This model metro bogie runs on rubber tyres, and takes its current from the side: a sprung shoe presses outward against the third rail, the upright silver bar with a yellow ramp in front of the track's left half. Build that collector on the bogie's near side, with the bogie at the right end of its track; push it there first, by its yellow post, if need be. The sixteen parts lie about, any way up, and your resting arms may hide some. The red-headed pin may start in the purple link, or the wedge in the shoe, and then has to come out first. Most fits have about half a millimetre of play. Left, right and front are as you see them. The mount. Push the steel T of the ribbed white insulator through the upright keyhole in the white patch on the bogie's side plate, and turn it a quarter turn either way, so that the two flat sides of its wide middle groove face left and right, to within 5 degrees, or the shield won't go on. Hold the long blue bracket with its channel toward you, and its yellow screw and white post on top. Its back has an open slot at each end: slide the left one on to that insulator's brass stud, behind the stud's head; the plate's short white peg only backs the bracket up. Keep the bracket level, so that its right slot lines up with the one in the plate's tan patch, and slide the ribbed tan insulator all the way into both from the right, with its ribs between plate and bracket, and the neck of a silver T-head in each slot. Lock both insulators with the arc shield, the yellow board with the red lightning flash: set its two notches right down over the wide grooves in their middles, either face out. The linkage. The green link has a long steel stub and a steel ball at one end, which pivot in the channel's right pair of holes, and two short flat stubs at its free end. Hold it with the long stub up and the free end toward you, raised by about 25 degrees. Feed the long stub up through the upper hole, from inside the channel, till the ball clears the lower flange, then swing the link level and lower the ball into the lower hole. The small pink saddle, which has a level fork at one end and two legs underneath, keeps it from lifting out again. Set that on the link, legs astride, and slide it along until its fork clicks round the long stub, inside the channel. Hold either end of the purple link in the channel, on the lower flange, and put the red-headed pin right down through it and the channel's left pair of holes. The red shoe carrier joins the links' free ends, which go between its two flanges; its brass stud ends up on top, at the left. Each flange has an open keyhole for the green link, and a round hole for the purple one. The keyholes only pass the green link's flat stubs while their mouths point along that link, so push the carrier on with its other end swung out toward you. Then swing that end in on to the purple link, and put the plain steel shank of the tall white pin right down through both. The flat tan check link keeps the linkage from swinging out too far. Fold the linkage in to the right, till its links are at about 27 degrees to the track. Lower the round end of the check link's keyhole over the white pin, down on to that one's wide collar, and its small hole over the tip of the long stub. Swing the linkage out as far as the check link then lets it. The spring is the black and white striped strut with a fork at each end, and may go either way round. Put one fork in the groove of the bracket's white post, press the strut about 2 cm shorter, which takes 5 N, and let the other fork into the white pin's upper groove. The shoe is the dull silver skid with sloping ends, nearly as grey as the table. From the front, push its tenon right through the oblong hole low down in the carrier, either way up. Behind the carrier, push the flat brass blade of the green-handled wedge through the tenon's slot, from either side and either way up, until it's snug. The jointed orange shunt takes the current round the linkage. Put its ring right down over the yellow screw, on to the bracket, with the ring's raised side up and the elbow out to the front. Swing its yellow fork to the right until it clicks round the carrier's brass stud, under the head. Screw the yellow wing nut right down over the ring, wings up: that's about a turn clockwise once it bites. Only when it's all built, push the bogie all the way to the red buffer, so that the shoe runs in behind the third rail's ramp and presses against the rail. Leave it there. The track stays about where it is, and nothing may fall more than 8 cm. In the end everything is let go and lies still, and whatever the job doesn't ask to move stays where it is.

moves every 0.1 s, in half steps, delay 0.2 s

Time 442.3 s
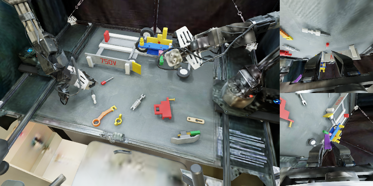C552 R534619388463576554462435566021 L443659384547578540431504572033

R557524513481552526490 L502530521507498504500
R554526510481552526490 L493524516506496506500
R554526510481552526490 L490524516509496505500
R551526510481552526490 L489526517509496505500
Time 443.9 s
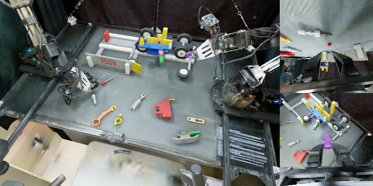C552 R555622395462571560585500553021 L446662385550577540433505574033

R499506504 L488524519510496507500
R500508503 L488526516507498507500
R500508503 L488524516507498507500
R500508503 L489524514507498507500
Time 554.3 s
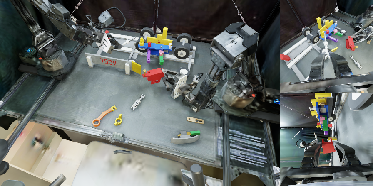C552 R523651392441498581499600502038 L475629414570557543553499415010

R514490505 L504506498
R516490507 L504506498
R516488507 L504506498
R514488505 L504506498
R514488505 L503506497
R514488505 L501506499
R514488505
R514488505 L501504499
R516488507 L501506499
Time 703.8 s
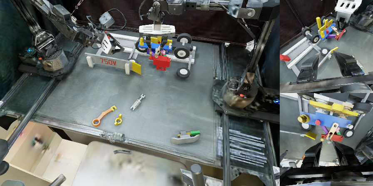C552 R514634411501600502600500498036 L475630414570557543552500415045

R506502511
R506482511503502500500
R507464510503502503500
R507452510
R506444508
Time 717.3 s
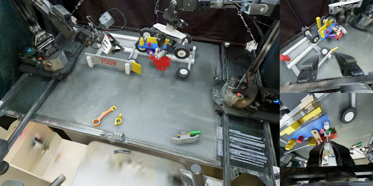C552 R523638410486598483579501438020 L475630414570557543552500415045

R497500503
R497500503
R497500503
R497500503
R497500503
R497500503
R497500503
R497500503
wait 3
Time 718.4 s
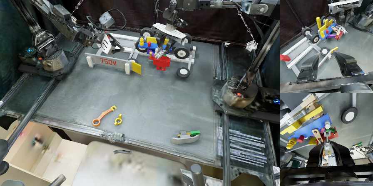C552 R523638411485598484579501438020 L475630414570557543552500415045

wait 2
R510500507501502501490
R519498512503504503490
R519500509
R519502509
R516500507501502501490
R517500505
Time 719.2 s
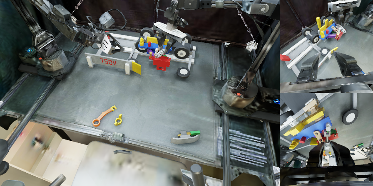C552 R524638413484598485578504438020 L475630414570557543552500415045

R521498507
R520500505
R520502508
R516502504
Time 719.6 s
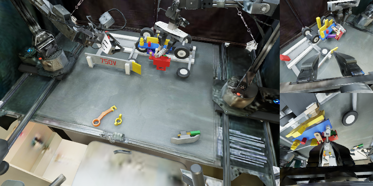C552 R525638414483597485578505438020 L475630414570557543552500415045

R514500505
R509502503500500497490
R501502501
R500502500
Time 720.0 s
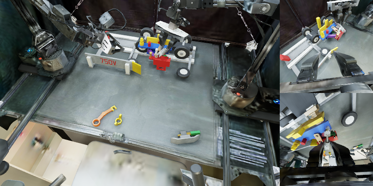C552 R526638414483597485578504438020 L475630414570557543552500415045

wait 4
R502500507
R506500511
R505502513
R506500511
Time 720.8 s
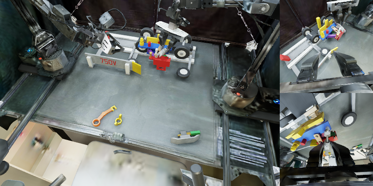C552 R526638414484598485578503438020 L475630414570557543552500415045

R507498513
R509500514
R509500517
R506500511
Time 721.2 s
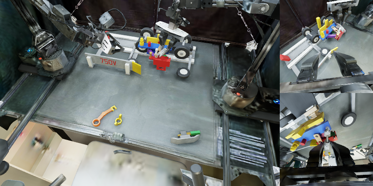C552 R526638414484598485579503438020 L475630414570557543552500415045

R502502504
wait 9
R506500511
R512500520
R515502522500502500490
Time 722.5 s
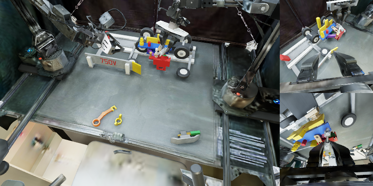C552 R526638415484598485578504438019 L475630414570557543552500415045

R515502522
R516502524
R516500526
R513500524
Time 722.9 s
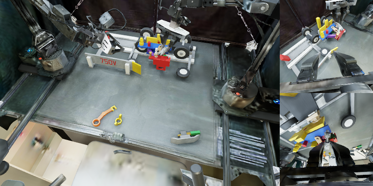C552 R527638417483597485578504438019 L475630414570557543552500415045

R513502524500504500490
R515502525
R515502525
R512502517
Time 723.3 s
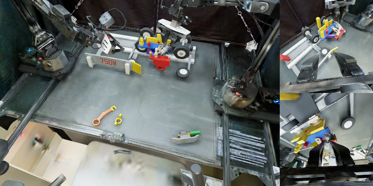C552 R529638419482597485578505438019 L475630414570557543552500415045

R509500511
R507500510
R506500511
R507500510
R509500511
R509500511
R509502511
R509502511
R507502510
R507500510
R507500510
R507502510
R507500510
R507502510
R507500510
R507500510
R506502508
R506500508
R506500508
R506502508
R507502510
R506502508
R509500508499508499490
R513500510499514499490
R509498508497516500490
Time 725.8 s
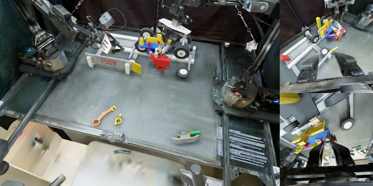C552 R529638420482597485577504436019 L475630414570557543552500415045

R506500506497516500490
R504500504499516501490
R503498506499518501490
R504498507499518501490
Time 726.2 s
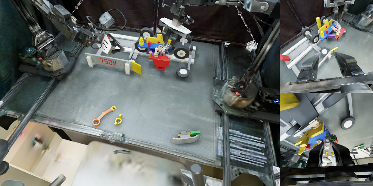C552 R529638420480597485572504431019 L475630414570557543552500415045

R504498507500516500490
R504500507500516500490
R506500508500516500490
R506500508500518500490
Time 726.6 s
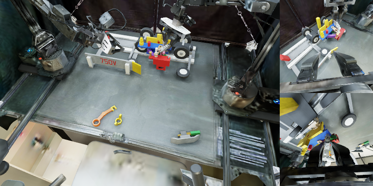C552 R529637421479597486565503424019 L475630414570557543552500415045

R504502507500518500490
R502502507501510499490
R497502506
R499502507
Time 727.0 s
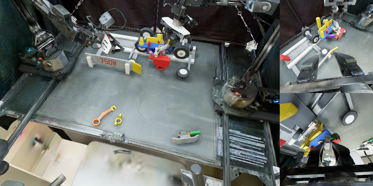C552 R528637421477597488558503418019 L475630414570557543552500415045

R500504506
R500502506
R502502507
R502502507
R500502506
R500502506
R500502506
R502502507
R502502507
R502502507
R502502507
R500502506
R493502502501498499490
R486502495
R484504493501496499490
R484502493
